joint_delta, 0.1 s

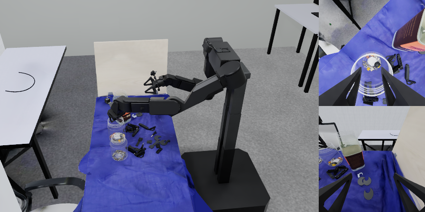R joints 1 6 -1 -113 -6 -1 42, 452 -223 185, 94 2 -34, 2 -100 0, 99. L joints 63 -1 -25 28 21 -35 -64, 665 81 153, 28 -28 -92, -70 -71 0, 47. Camera 528 1575 1260, -8 -82 -56, -100 10 0

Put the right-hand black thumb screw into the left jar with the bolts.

R498501499499499500503499 L490496504554503515459501
